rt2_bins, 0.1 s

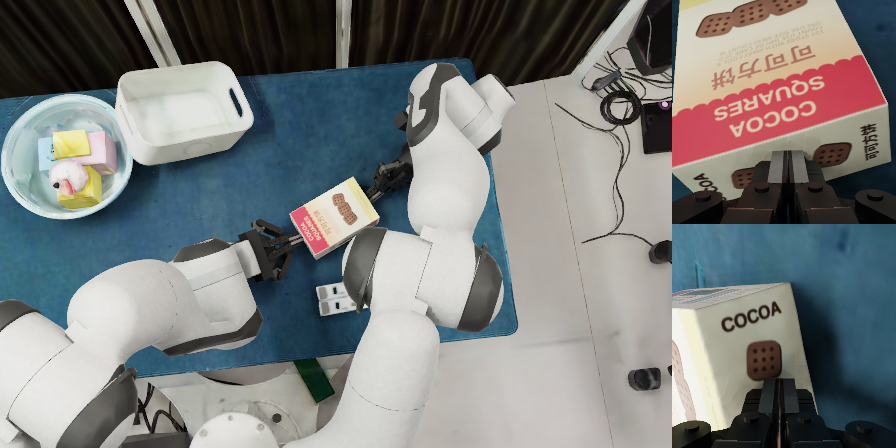R 538 -317 33, -42 71 -57, 9 -59 -80, 1. L 444 -154 40, 41 -70 -58, -91 -33 -24, 1. Camera 120 -224 1418, 25 -1 -97, -3 -100 0

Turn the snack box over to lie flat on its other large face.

0 128 128 131 128 128 128 255 128 128 131 128 128 128 254
